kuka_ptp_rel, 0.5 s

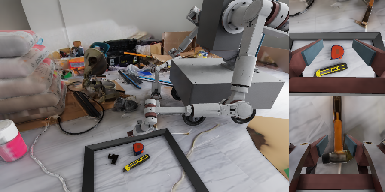R joints 120 -74 -139 -71 57 61 -50, 383 -57 53, 9 51 -86, 98 -19 -1, 45. L joints -103 -66 102 -78 -63 75 76, 546 379 136, 16 -60 -79, -97 -24 -1, 72. Camera 551 992 733, -6 -87 -49, -100 6 0

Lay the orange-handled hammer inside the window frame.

R: PTP_REL {A1 0.88, A2 1.10, A3 1.39, A4 -5.90, A5 -0.73, A6 4.58, A7 3.94}
R: GRIP(57.8)
L: GRIP(70.3)
